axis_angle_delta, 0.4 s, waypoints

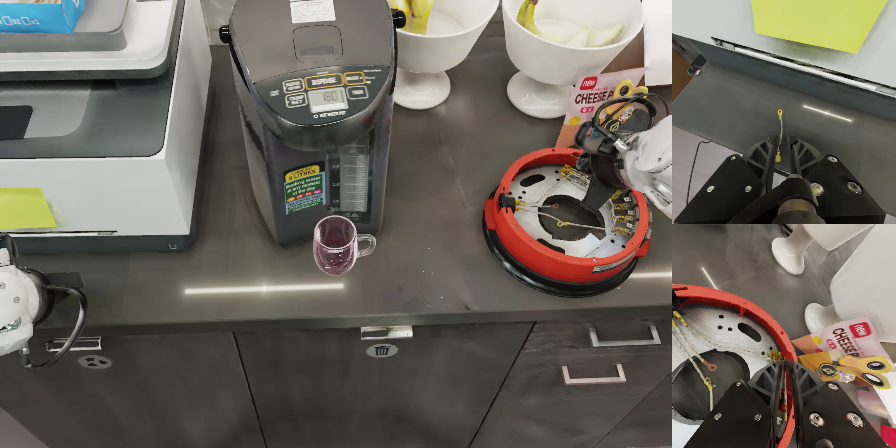R 655 -393 88, 66 8 -75, 66 -53 53, 0. L 492 401 34, 51 17 -84, 33 -94 1, 12. Camera 17 12 869, 57 -3 -82, -6 -100 0

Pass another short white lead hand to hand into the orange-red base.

right position: 0.1 -0.2 -0.1; rotation: -0.96 -0.30 0.00 0.4
left position: -0.1 0.0 -0.2; rotation: -0.12 0.88 -0.46 0.2; gripper: 1.3
